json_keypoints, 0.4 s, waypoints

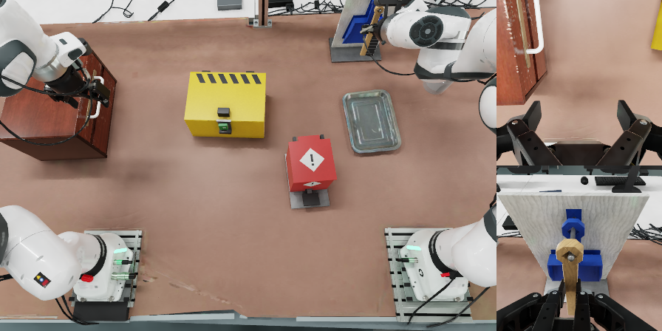R 731 -396 203, 71 1 -70, -1 -100 -2, 18. L 404 483 303, 0 0 -100, -1 -100 0, 88. Camera -39 5 1038, 32 4 -95, -1 -100 -5
{"right": {"points": [645.8, -396.7, 287.4, 731.0, -376.7, 203.2, 730.8, -414.7, 202.5]}, "left": {"points": [404.0, 483.8, 423.4, 403.9, 429.4, 303.6, 404.8, 537.4, 303.2]}}

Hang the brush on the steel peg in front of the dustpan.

{"right": {"points": [648.6, -398.2, 285.8, 733.4, -387.9, 200.9, 733.5, -407.9, 200.9]}, "left": {"points": [404.0, 483.8, 423.4, 403.9, 429.4, 303.6, 404.7, 537.4, 303.3]}}
